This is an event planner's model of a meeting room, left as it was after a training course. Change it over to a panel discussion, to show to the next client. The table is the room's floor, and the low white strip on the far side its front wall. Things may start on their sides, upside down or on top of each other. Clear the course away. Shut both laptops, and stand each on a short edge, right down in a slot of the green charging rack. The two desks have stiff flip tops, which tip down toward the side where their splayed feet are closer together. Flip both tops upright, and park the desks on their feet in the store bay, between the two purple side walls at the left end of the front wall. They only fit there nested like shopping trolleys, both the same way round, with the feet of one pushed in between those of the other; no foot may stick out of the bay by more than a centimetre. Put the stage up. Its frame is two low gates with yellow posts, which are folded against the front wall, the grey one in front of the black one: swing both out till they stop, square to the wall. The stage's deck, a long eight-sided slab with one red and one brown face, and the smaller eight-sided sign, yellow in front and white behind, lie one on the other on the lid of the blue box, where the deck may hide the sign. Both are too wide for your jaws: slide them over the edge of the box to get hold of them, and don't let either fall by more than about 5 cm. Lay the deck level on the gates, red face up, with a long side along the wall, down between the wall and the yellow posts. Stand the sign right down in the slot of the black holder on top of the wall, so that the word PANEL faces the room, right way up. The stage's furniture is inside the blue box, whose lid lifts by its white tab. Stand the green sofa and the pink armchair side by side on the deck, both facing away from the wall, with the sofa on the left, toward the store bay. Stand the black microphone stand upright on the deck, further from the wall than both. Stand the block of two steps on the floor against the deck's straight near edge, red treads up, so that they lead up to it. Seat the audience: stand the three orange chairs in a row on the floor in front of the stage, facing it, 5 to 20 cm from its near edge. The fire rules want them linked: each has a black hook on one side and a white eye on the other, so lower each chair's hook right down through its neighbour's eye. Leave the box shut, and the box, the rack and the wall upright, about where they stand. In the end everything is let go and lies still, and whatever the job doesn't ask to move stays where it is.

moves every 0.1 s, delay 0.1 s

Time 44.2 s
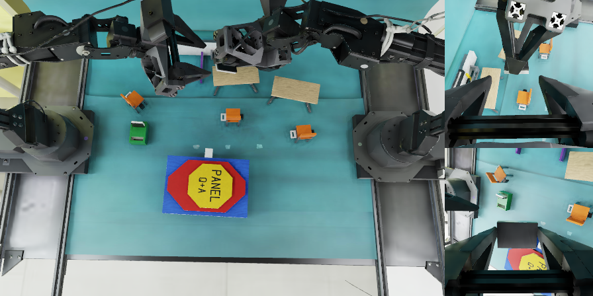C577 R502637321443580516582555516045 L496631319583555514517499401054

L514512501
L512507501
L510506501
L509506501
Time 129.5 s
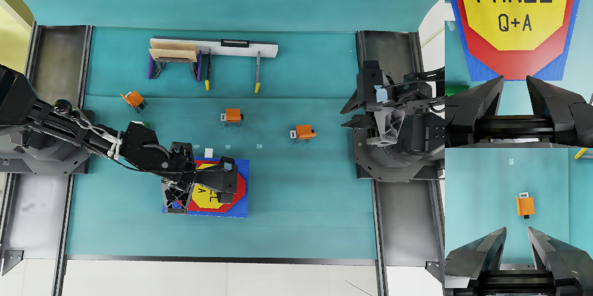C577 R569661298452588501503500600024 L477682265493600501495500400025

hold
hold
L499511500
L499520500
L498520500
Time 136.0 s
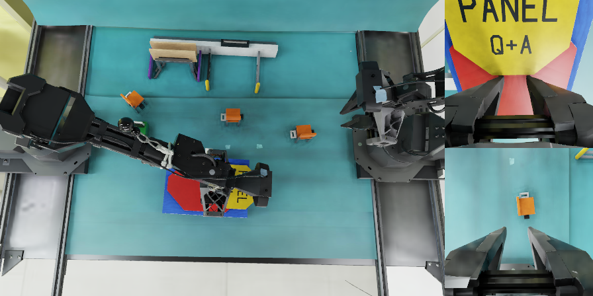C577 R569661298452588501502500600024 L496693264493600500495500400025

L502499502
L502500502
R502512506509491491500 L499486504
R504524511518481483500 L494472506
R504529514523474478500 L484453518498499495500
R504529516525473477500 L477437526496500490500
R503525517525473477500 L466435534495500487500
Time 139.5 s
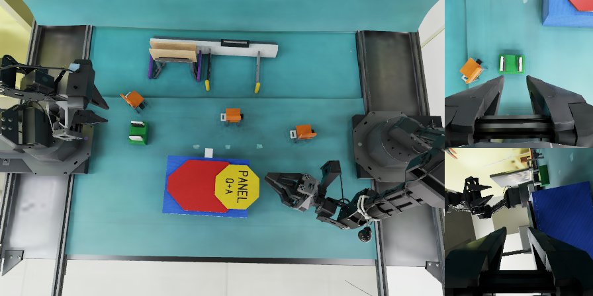C577 R529690265408501539497600492024 L437662301549587499499500400025

R504501483510490499500
R503496498504497501500
R503495503503499501500
R503495503503499501500
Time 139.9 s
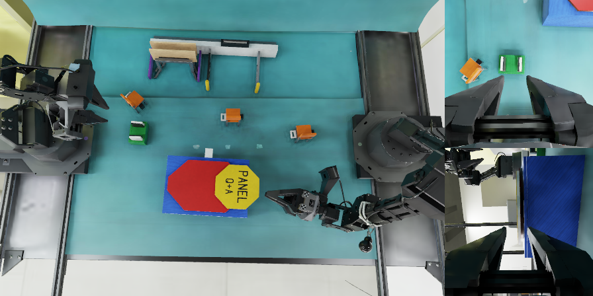C577 R529692260405500531499600498024 L437662301549587499499500400025

R503494504503500501500
R502495502
R501495501
R500496501
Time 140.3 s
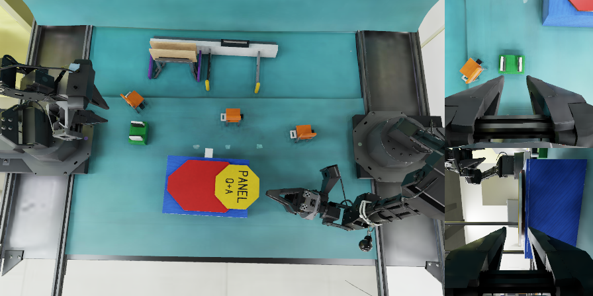C577 R530691261405499531499600501024 L437662301549587499499500400025

R500497500
hold
hold
hold
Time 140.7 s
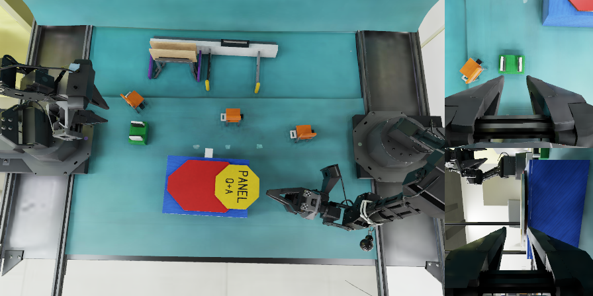C577 R530690261405498531498600501024 L437662301549587499499500400025

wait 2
R492504501500499499500
R485508502
R486509503
R484508505
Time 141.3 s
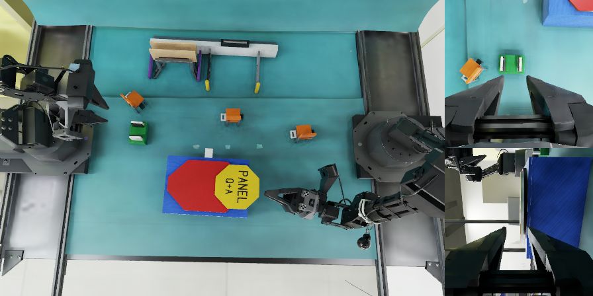C577 R528691261405499530499600501024 L437662301549587499499500400025

R484505504
R483504505
R486504505
R487504503
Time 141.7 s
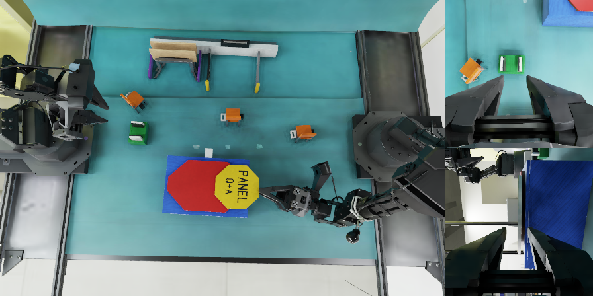C577 R524691263405499530499600501024 L437662301549587499499500400025

R488504503
R488503503
R488504503
R491504503
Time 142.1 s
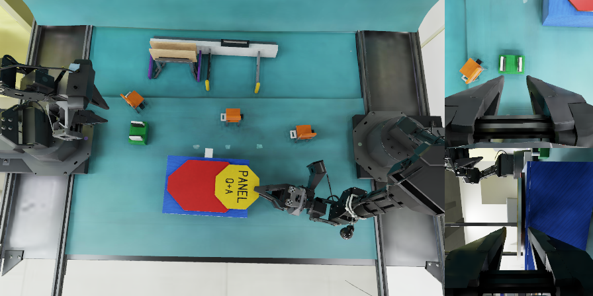C577 R521691263405499530499600501024 L437662301549587499499500400025

R494503502
R496502502
R496502501
R496503502
R497503502
R497503501
R497502502
R497503501
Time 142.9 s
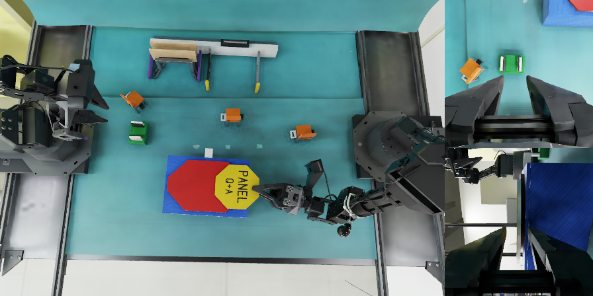C577 R520692264405499530500600501024 L437662301549587499499500400025

R498503501
hold
hold
hold
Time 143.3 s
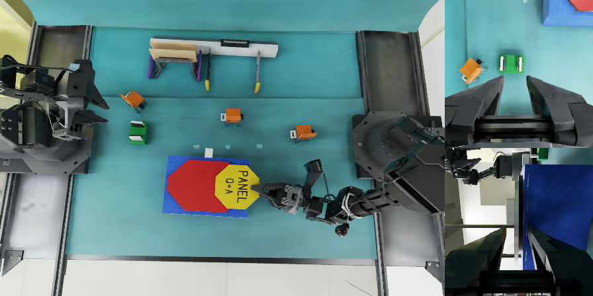C577 R520692264405500530500600501024 L437662301549587499499500400025

R499499500499500500476
R500500500499500500476
R500499499499499500489
hold
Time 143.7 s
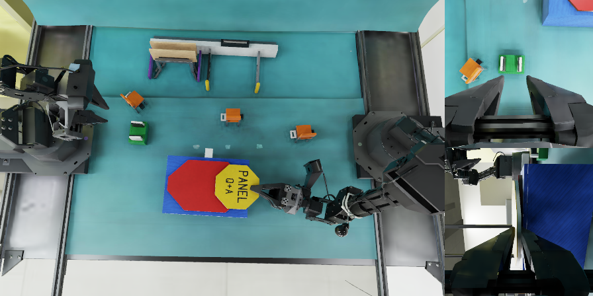C577 R519692264405500530500600500004 L437662301549587499499500400025

hold
hold
hold
hold
R500484502499501501497
